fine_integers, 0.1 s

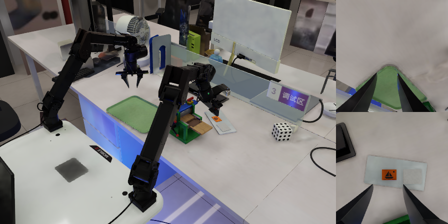R 537 -202 62, 38 -17 -91, -42 -91 0, 60. L 442 252 62, -1 -1 -100, 75 -66 0, 40. Camera -377 -765 754, 61 57 -55, 68 -73 0
53722,-20162,6173,29153,-6489,6364,6035,44242,25183,6206,28607,12947,-143,4042

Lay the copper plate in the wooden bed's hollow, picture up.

54444,-20480,4891,29162,-6459,6391,6064,44241,25181,6211,28607,12952,-113,4098
